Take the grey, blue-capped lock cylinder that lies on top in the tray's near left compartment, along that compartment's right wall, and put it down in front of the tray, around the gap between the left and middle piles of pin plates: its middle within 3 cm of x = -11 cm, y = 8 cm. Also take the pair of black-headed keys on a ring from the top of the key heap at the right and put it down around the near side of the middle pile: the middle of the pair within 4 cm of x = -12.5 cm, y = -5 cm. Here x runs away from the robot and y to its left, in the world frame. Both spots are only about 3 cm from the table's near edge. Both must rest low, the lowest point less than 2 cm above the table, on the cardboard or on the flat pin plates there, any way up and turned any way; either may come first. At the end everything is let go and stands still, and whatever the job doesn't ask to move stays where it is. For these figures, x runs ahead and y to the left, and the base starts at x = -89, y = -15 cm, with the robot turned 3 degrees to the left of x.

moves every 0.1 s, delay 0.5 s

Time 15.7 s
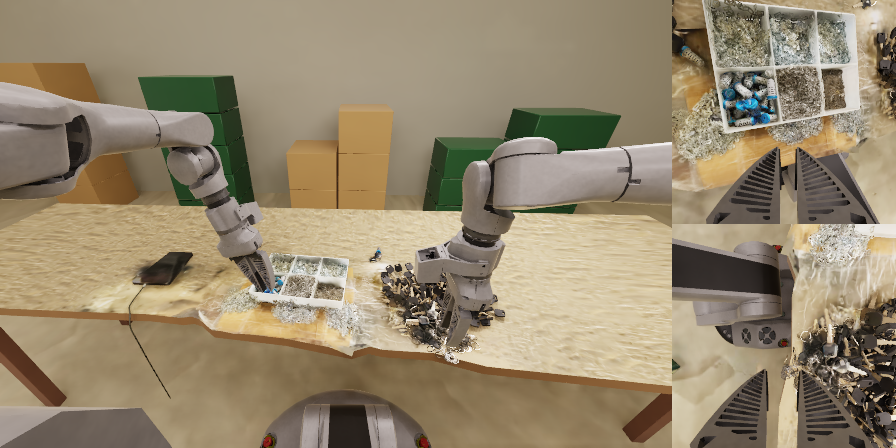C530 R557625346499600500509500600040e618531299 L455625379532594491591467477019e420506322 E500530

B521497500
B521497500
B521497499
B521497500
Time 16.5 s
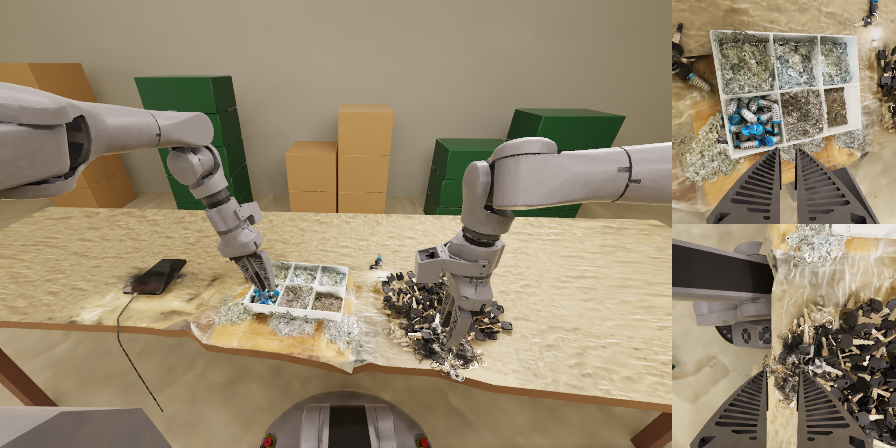C530 R557625346499600500509500600040e618531299 L455625379532594491591467477019e420506322 E500530

B522497500
B517498500
B511498500
B507498500
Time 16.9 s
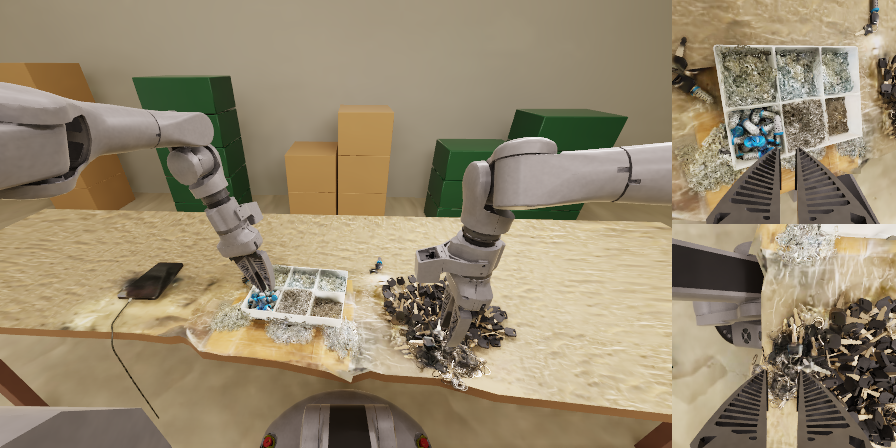C530 R557625346499600500509500600040e618531299 L455625379532594491591467477019e420506322 E500530

hold
hold
hold
hold
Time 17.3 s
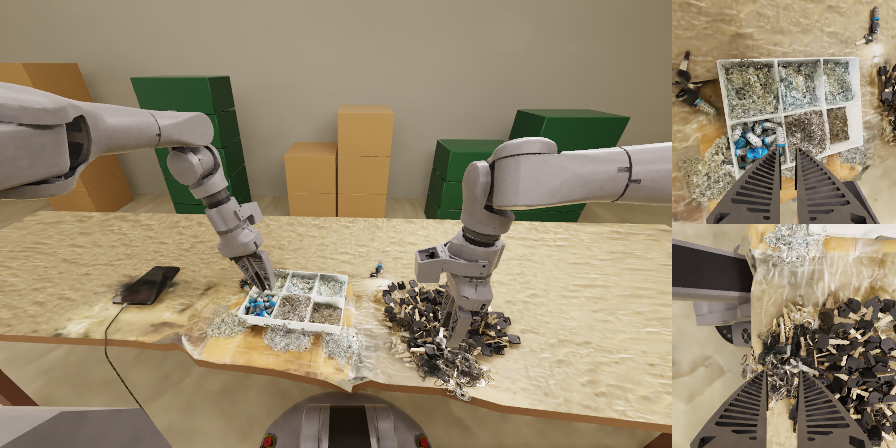C530 R557625346499600500509500600040e618531298 L455625379532594491591467477019e420506322 E500530

hold
R492506499 L499507502500496500500
R486510498 L499512504500493499500
R486512496499499499500 L497513505501493499500
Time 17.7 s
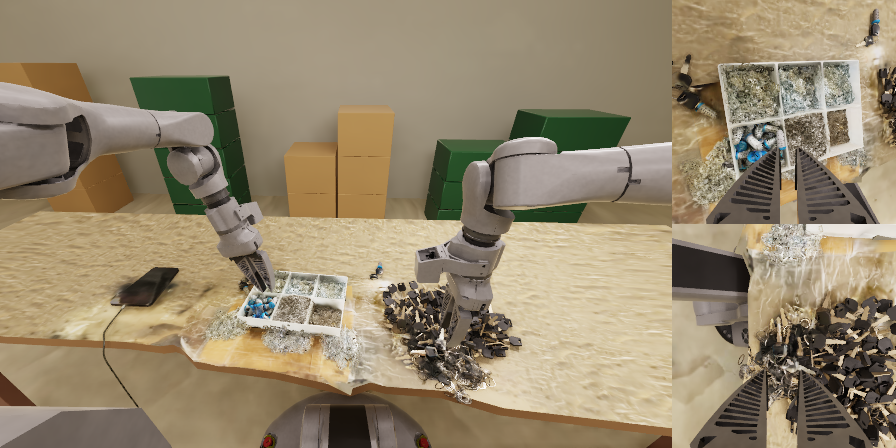C530 R557625346499600500509500600040e618531299 L455625379532594491591467477019e420506322 E500530

R492508497 L498508504501496500500
R495507498 L499506502500497500500e505495502
R496508499 L502506502500496499500e507494502
R496509498e497498503 L503501508502496500500
R497508498e498496503 L503502506502497500500
R496504502 L500504502
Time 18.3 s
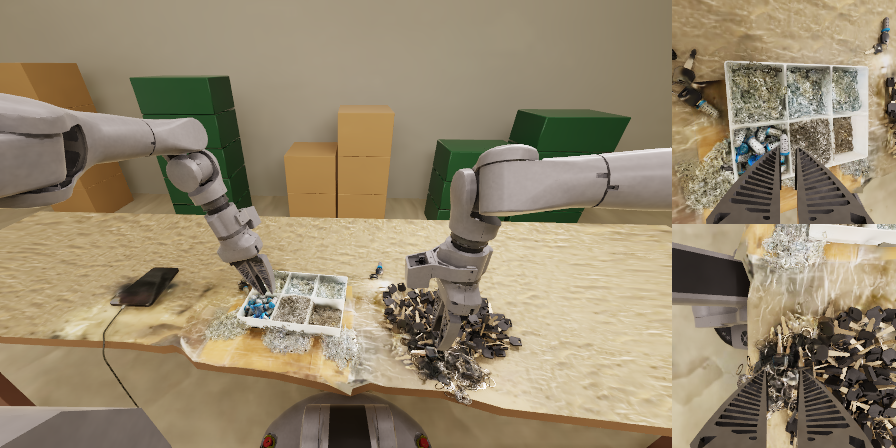C530 R552628346499600500507501600040e615534302 L454629380533594494593467484019e418508322 E500530

R496505500 L499505501500497500500e503498501
R496506498 L500506501500497500500e505498501
R497505499 L503501506
R499503499e500495501 L503500503
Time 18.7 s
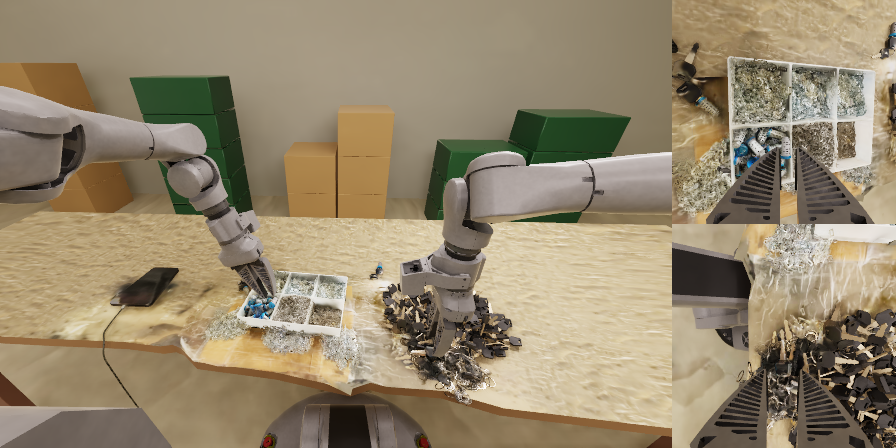C530 R551632345500600499508501600040e613534303 L455631380534594495593466488019e419507322 E500530

Re501494501
R499498503
R499499501
hold
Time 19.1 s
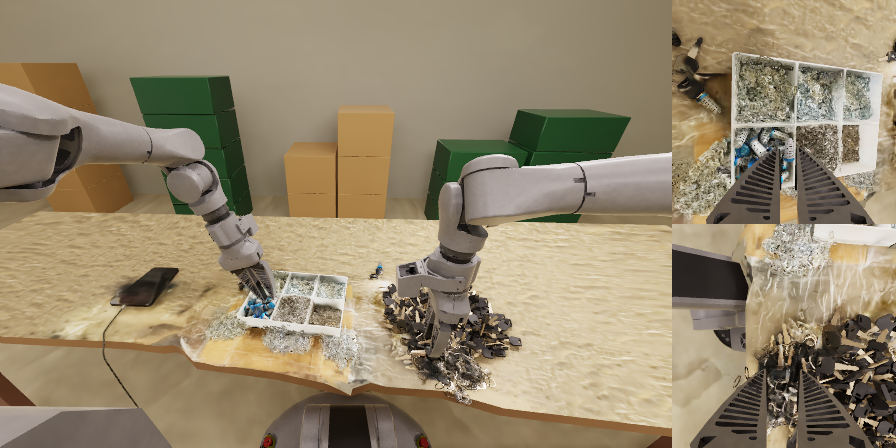C530 R549633346499600500507500600040e612535305 L454633380534594496594466491019e420507322 E500530

hold
hold
hold
R499502499 L500502501
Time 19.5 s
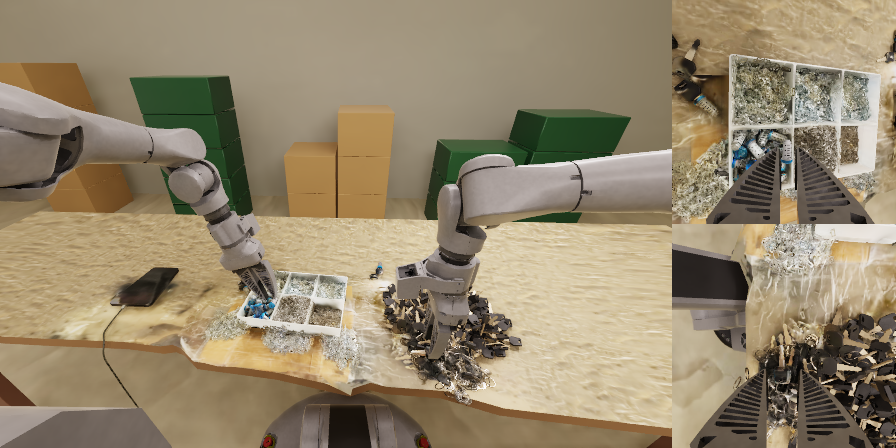C530 R549634346500600499508501600040e612534305 L455633381534594497594466491019e420507322 E500530

R498505499501500501500 L500504501499499500500
R498506499 L501505501
R500507497 L502506498
R500505498e500494501 L502505497
R500505499e500492502 L502505498
R500501504 L502505499e507496502
R500502502 L502504499e508496502
R500502500 L504499503
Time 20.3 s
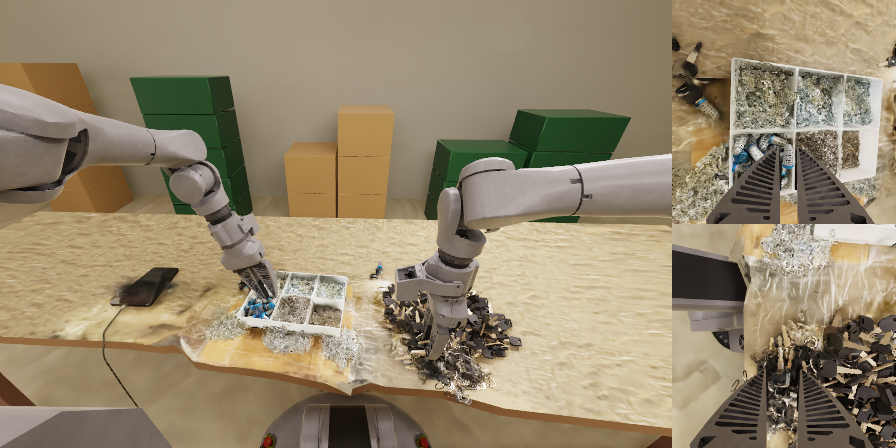C530 R549635346499600500508500600040e612535305 L455634382534594497594466492019e421508323 E500530

R501503499 L504501501
R501503498e500491502 L504502500
R501503498e499489503 L503503499
R499498505 L503504499
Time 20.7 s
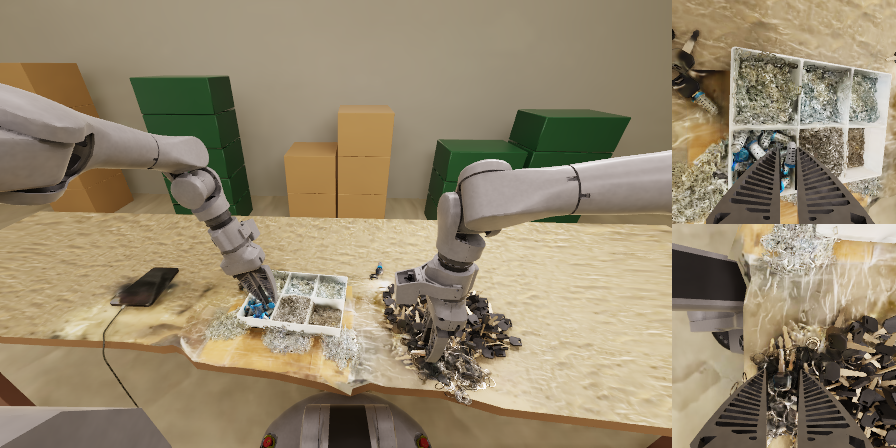C530 R549637346499600500508500600040e612533305 L455636381533594496594466493019e423509323 E500530

R500500503 L503504499
L503504499e507498502
R500502499 L502504499e508497502
R500500500 L500500500
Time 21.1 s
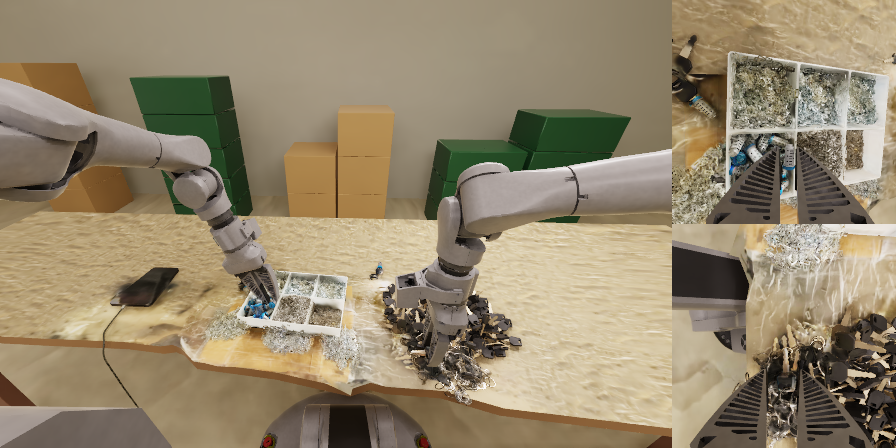C530 R549639345499600499508501600040e612532305 L456636381534594497594466492019e423508323 E500530

hold
L500499500
hold
hold
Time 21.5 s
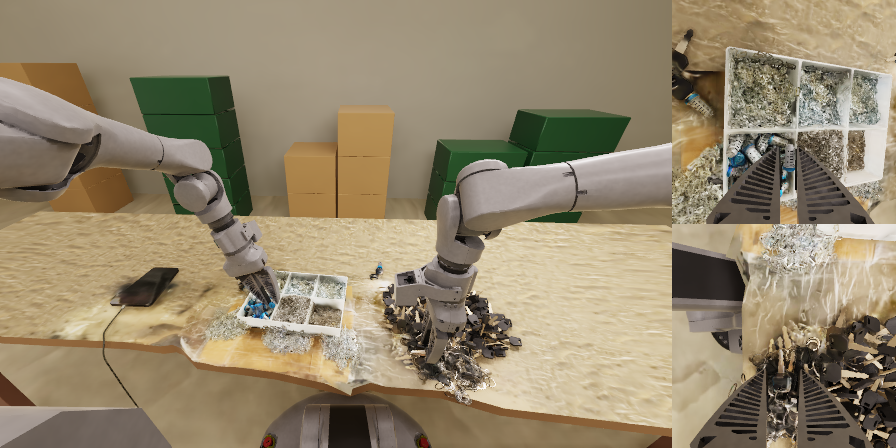C530 R548638346499600501508499600040e611531306 L456638381534594496594466493019e425508324 E500530

hold
hold
hold
R500500500500500500478 L500500499500499500487
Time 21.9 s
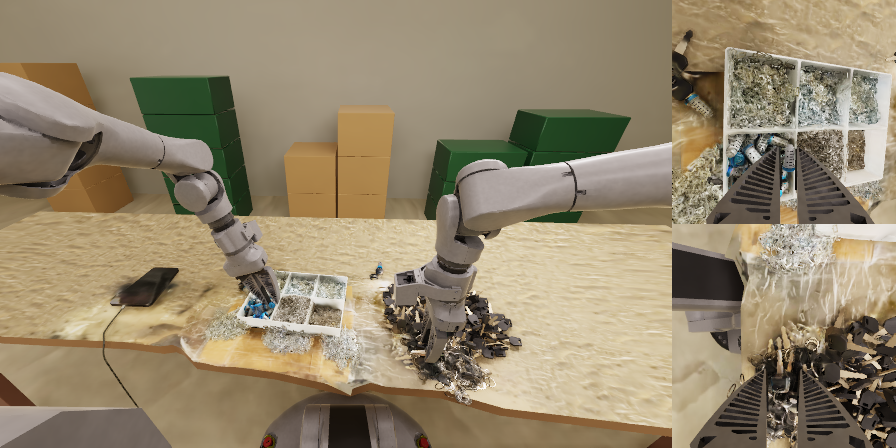C530 R548638346499600501508500600040e611531306 L456638381534594496594466493019e425508324 E500530

R500500500500500500478 L500500500500499500487
R500500500500500500491
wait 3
R500493500500500500506 L500493498
R500486500 L500484498
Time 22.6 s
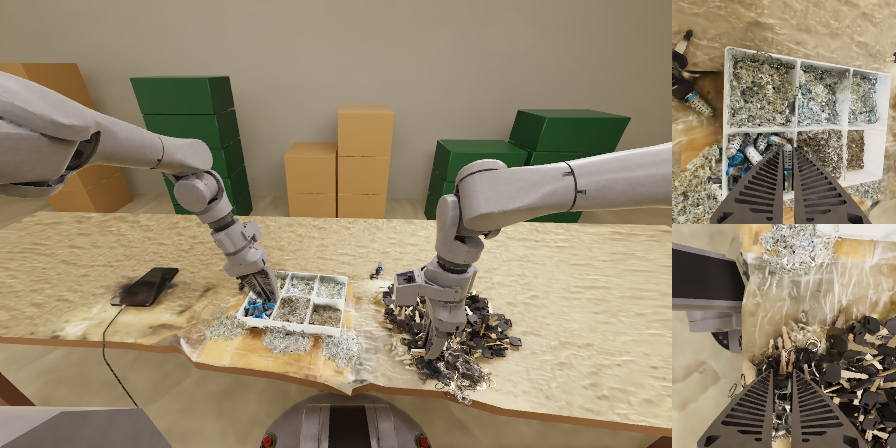C530 R548638346499600500508500600022e611531306 L456638381534594497594466493010e425507324 E500530

R498476498 L498475491
R496470496 L495471483
R498480498e500483502 L496480490
R501493500e500489501 L499490501
R499497504 L500497502
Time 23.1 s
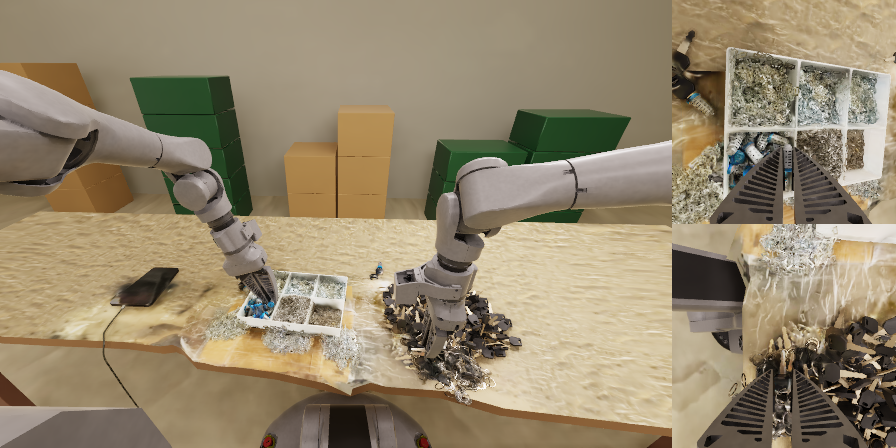C530 R548637346499600500507500600022e611530306 L456636381534594497594466493010e424506323 E500530

R499499503
hold
hold
hold
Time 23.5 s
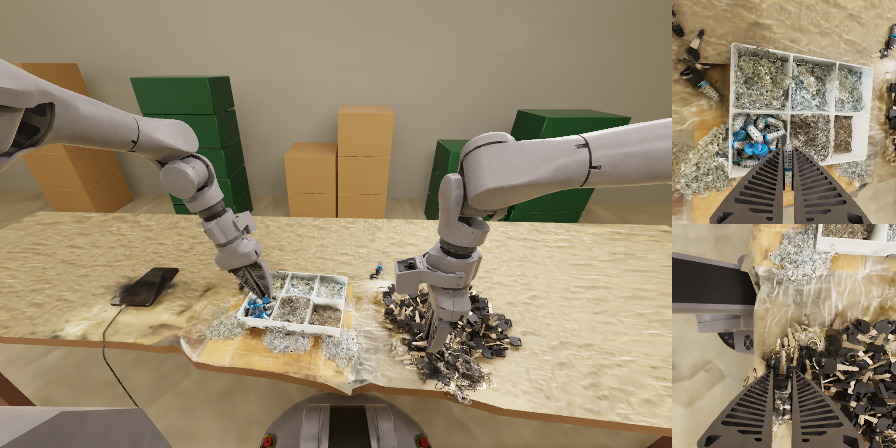C530 R548629344499600499508501600022e611525307 L455628376534594496594466493010e418499319 E500530

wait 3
L495500489500499502491
L489500478500498505491
L485499473500498506491
Re499489501 L485498473501498506491
Re499486502 L486501472501498506491
R498496504 L487503473501498505491
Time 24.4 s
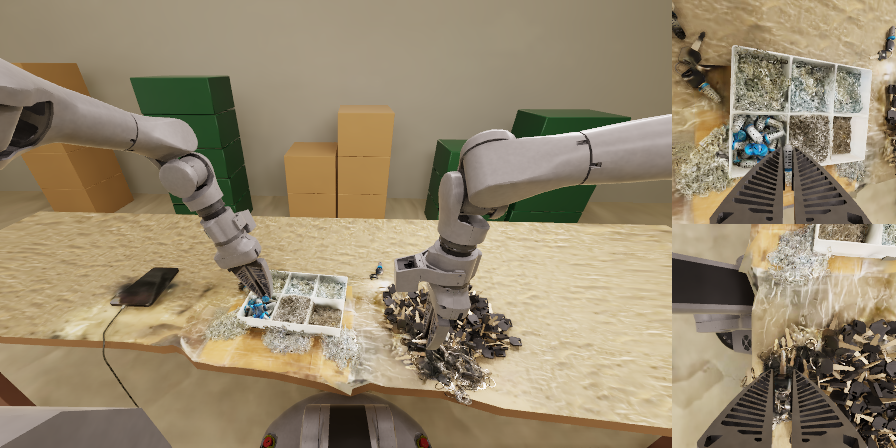C530 R547628345499600500508500600022e611524307 L454628375533595496594467494010e416498317 E500530

L488510476502498505491
R501501498 L489516478502497505491e481503485
R494501498500501500500e492488507 L493520485501497505491
R485500499500503500500e486488513 L496524490500497506491
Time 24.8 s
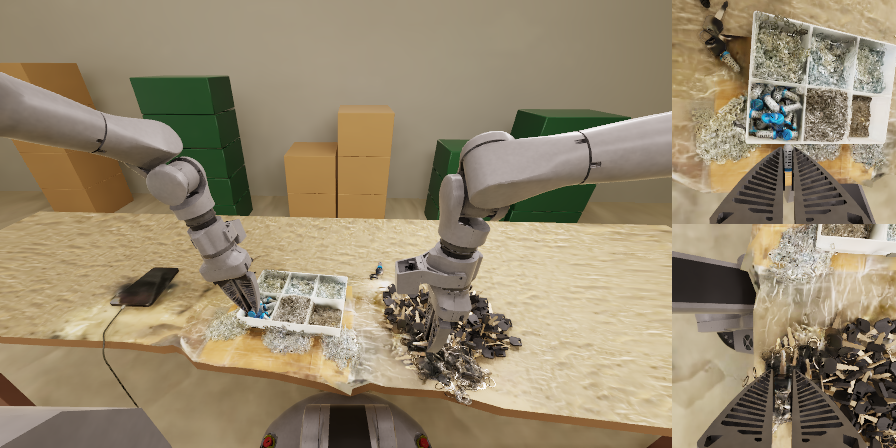C530 R547629344499600500508500600022e611522307 L448629364524597497597476496010e408493311 E500530

R474496506501503500500 L499524494500498505491
R471498503500503499500 L500523495500499504491
R470502498499503499500 L500516497
R468503498e468497519 L500511497
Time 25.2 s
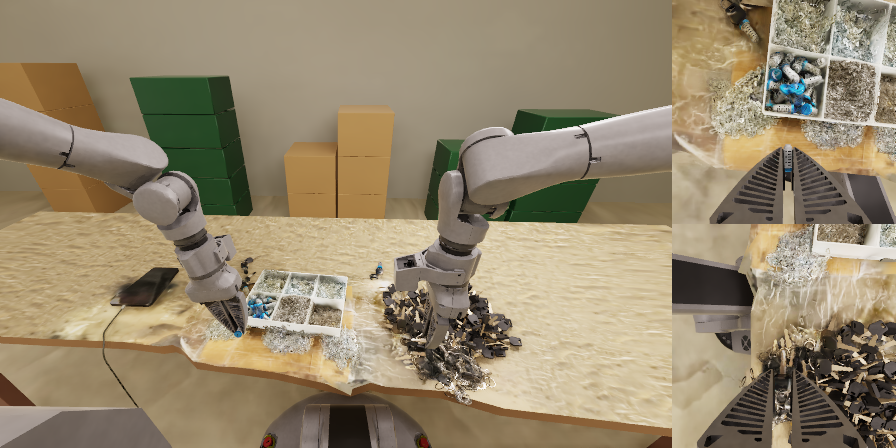C530 R547628344499600500508500600022e610521308 L442634354516599500599484499010e401492305 E500530

R478503497500501499500e476488514 L500507499
R473498504501501500500 L500503500500501500523
R467498504501502500500 L500501501500501500523
R469500502501502499500 L500501501500500500518
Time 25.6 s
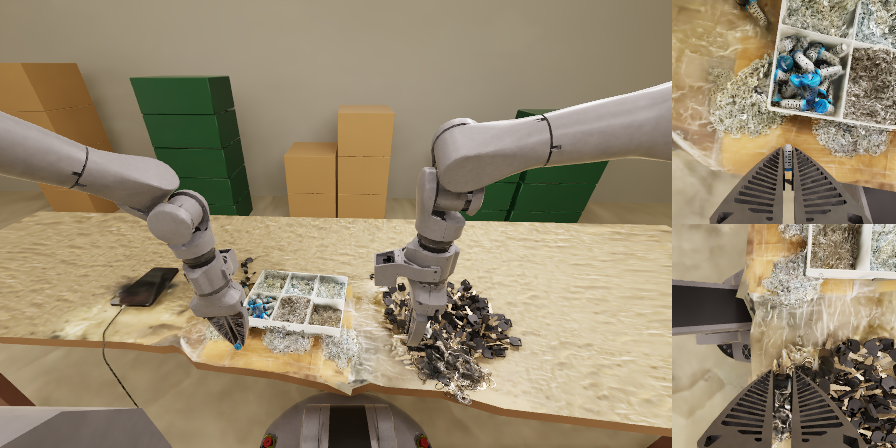C530 R534627346498600501513499599022e601520315 L441643353510599501599490503010e402495307 E500530

R471502499500502499500e467488511 Le498504499
R468501500500502499500e464483510
R464497507502502500500 L499501498
R464499505 L498493499
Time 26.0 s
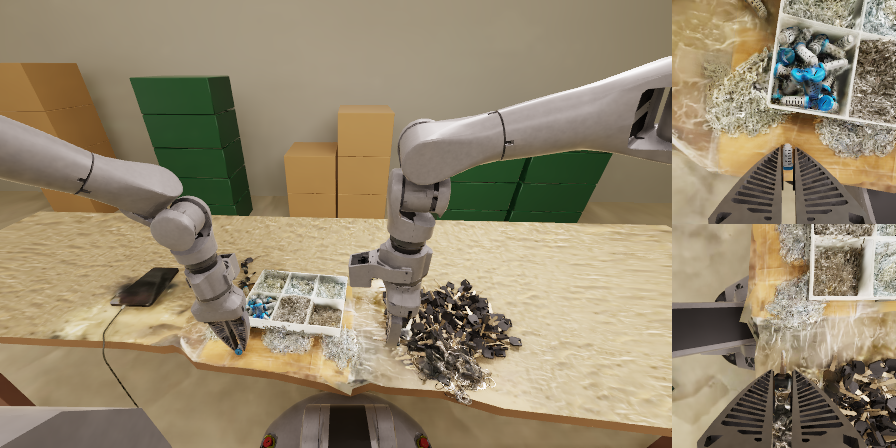C530 R522627346498600501516500599022e590518321 L441645352510600500599490503029e403496308 E500530

R463501503500502500500e461489504 L497486500
R463502501e460487502 L498482500
R462500505501502500500 L491478500
R463502503501503500500 L485474500
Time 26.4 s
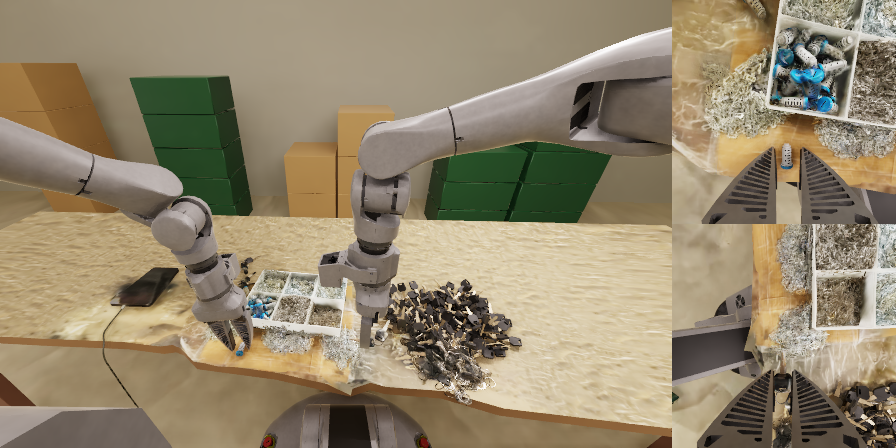C530 R511627345499600500518500598022e578516325 L442645352510599500599490503031e402496308 E500530

R467504502 L483474502
R468505501501502499500e461494494 L477476503
R469506500e460494492 L471479502
R466504506502502500500 L470481502
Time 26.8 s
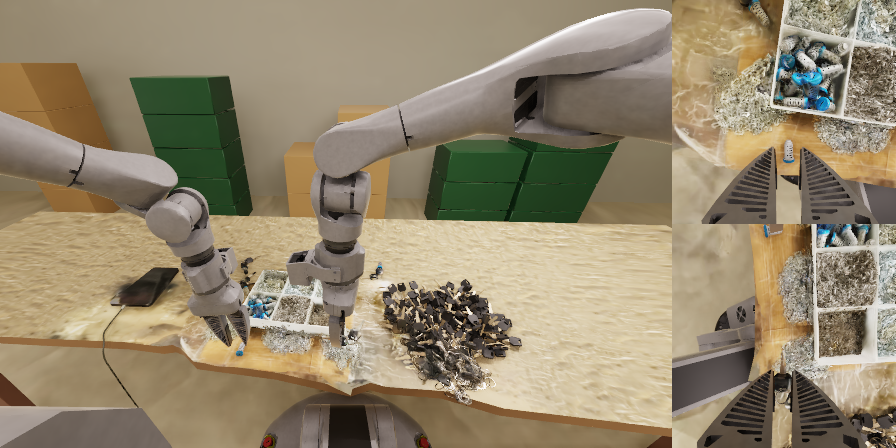C530 R494628346498600499521501598022e562514327 L439639352510600500600490502031e400493305 E500530

R469509504 L469484502e485504483
R474514501500502499500 L469487502e486506485
R480514502 L472490500
R488516502 L480492501
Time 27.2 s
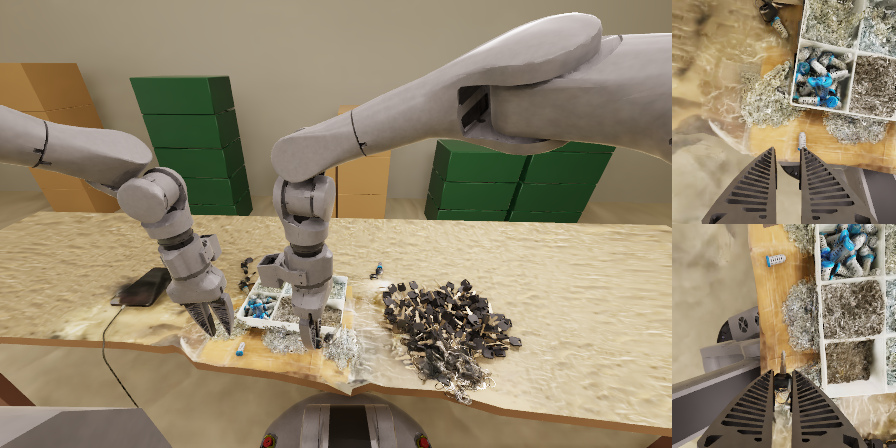C530 R481630346499600499524501597022e547516325 L430630352509600500600491502031e396490299 E500530

R494517501 L485493502
R496515502 L488495502
R496512503 L491496502
R497508504 L495497502
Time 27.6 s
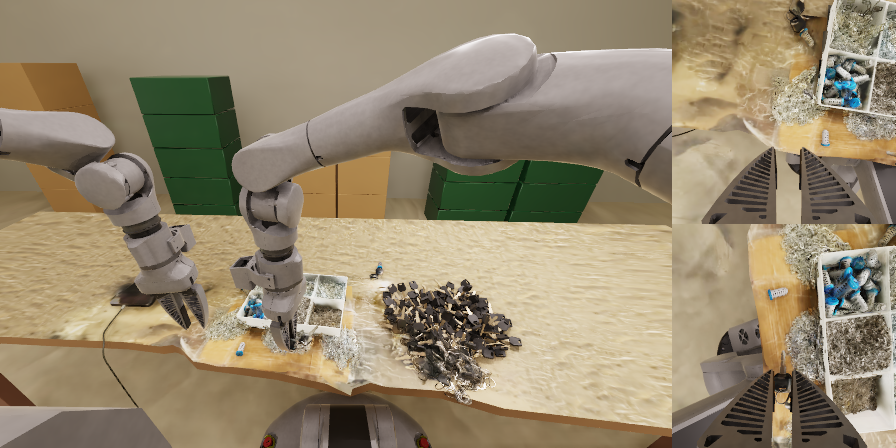C530 R470633347498600500527501596022e536519322 L419625352509600500600491502031e392490294 E500530

R499506504 L498498502
R500506505 L500498502e504494502
R500507505 L500499502e505493502
R500507505 L500497506
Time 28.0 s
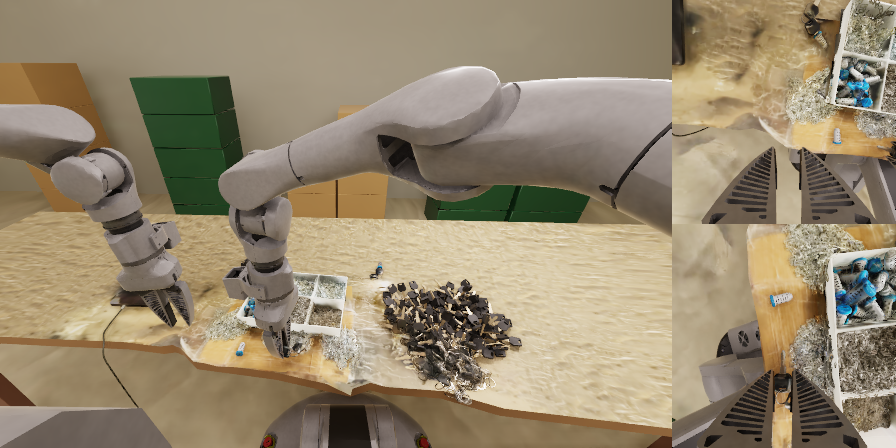C530 R466640347499600499527501596022e530525320 L412623352510600500600490503031e391491292 E500530

R501507505 L500498504
R501506505
R501503505
R501501505
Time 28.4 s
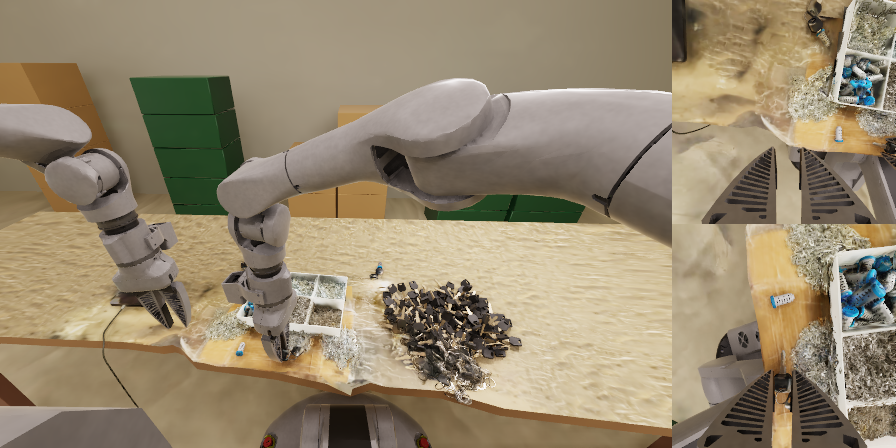C530 R466642347499600499527501596022e529527319 L411623352510599499599490503031e391490292 E500530

R501501506
R501500506
R501500505
R500499504
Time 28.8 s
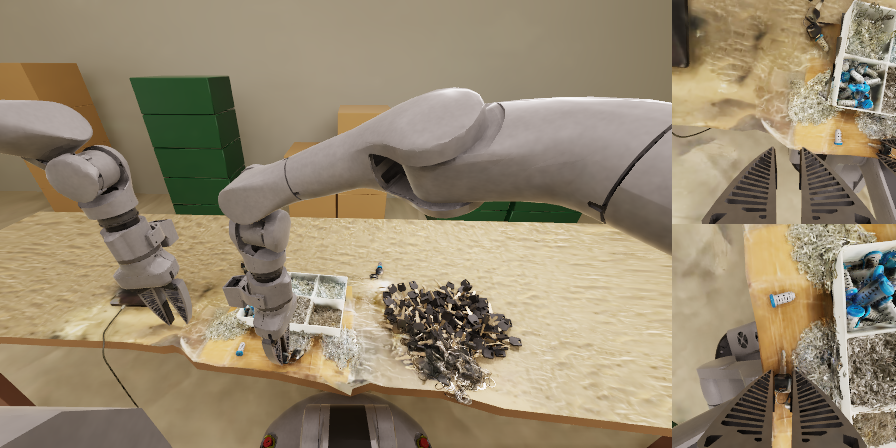C530 R466644346499600499527501596022e529529319 L412622352510600500599490503031e391489292 E500530

R500499502
hold
hold
R500500501500501500521
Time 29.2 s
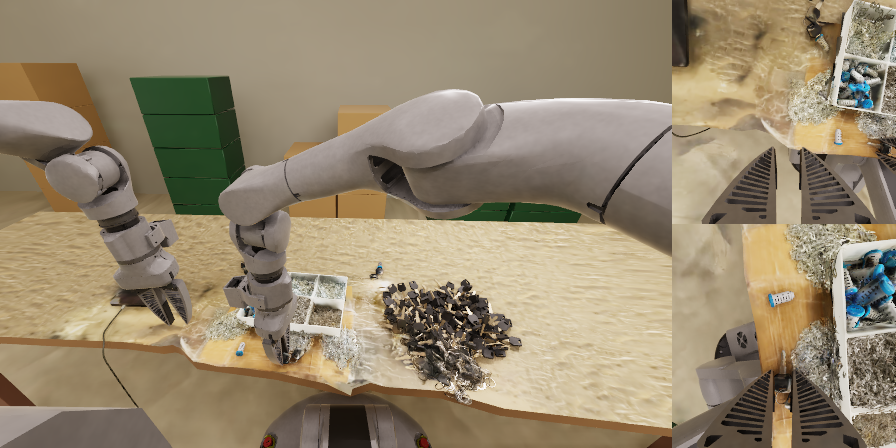C530 R466644347499600500527500596022e529529319 L412622353510599500599490503031e391489292 E500530

R500500500500501500521
R501501500500500500513
hold
hold
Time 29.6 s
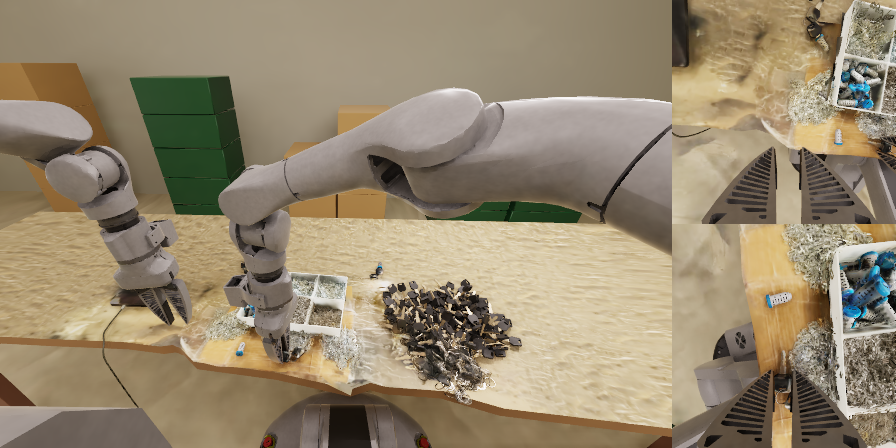C530 R466644348499600500527500596022e529529319 L411622353510599500599490503031e391489292 E500530

hold
hold
hold
hold
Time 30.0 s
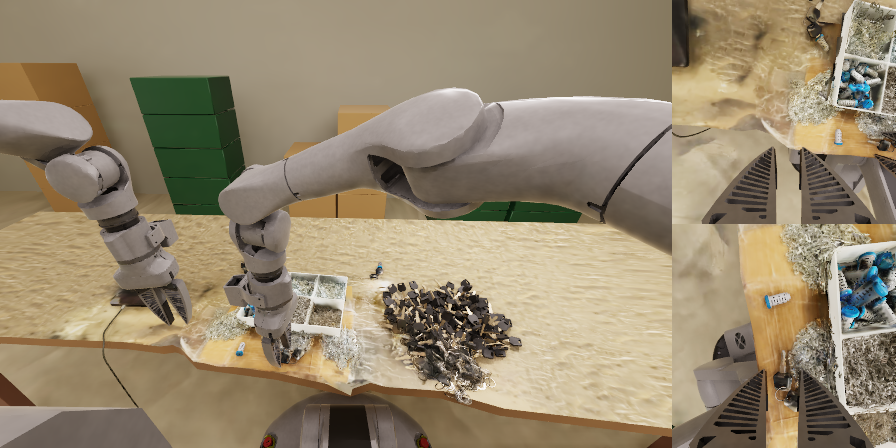C530 R466644348499600500527500596042e529528319 L411622353510600500599490503031e391489292 E500530

R500492500
R500484500
R502472499
R506465499
R514459502
R519456502
R514471503
R506488503
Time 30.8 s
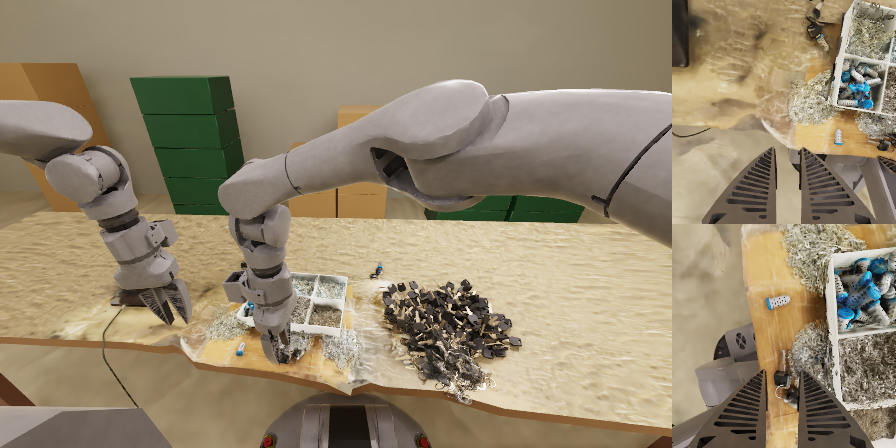C530 R466639347498600500527500596042e531524320 L411622353510600500599490503031e391489292 E500530

R502497500
R501498498
R501498498
hold
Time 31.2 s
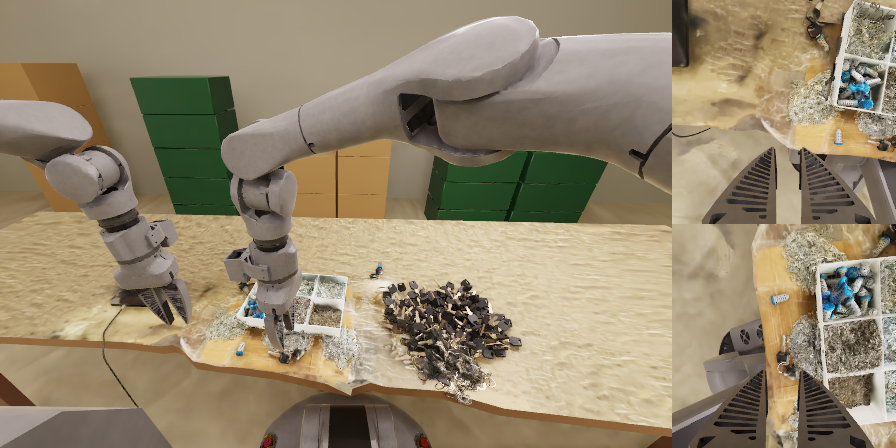C530 R470626347499600500527500596042e535516322 L411622353510600500599490503031e391489292 E500530

hold
hold
hold
hold
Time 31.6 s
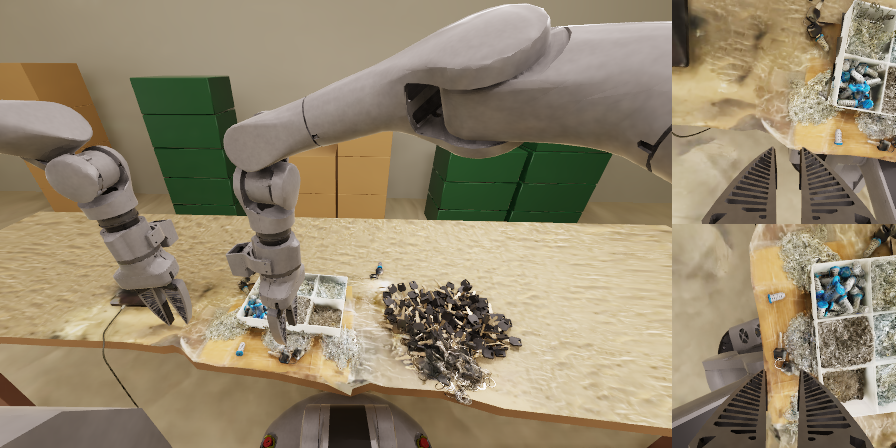C530 R471625348499600500527500596042e536514322 L411622353510600500599490503031e391489292 E500530

hold
hold
hold
hold
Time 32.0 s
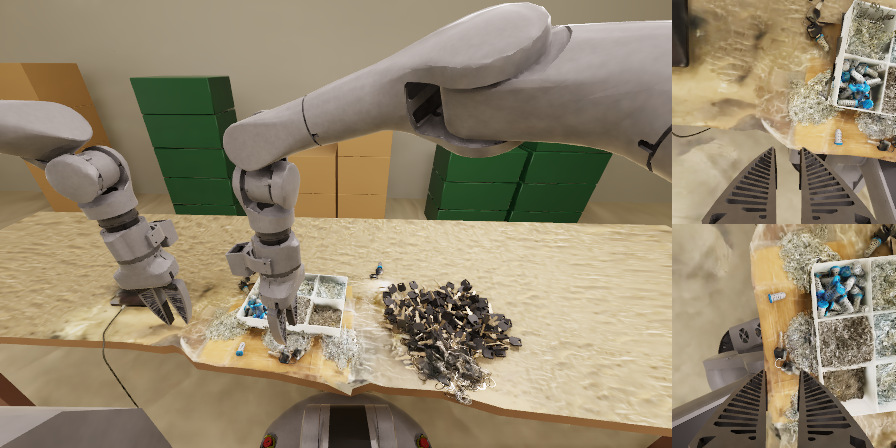C530 R471624348499600500527500596042e536514322 L411622353510600500599490503031e391489292 E500530

hold
hold
hold
hold
